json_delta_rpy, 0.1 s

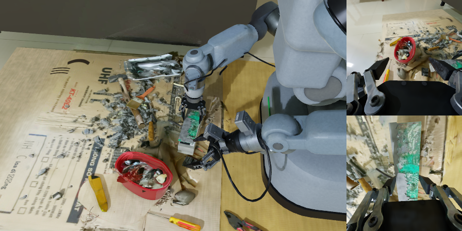R 307 -84 52, 1 0 -100, -99 13 -1, 62. L 300 211 226, 80 -11 -59, -15 -99 -1, 101. Camera 280 860 1091, 7 -68 -73, -99 -11 0

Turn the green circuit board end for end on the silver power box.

{"right": {"position": {"x": -1.4, "y": 1.5, "z": -2.6}, "rotation": {"roll": 0.2, "pitch": 0.2, "yaw": -0.2}, "grip": 0.21}}
